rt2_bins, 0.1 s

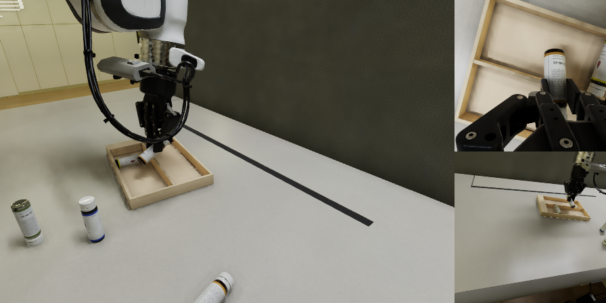R 618 26 74, -22 -2 -98, -11 99 0, 24. Camera 385 -513 334, 57 69 -44, 77 -64 -1

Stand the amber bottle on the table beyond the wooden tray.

0 136 125 128 131 116 136 255
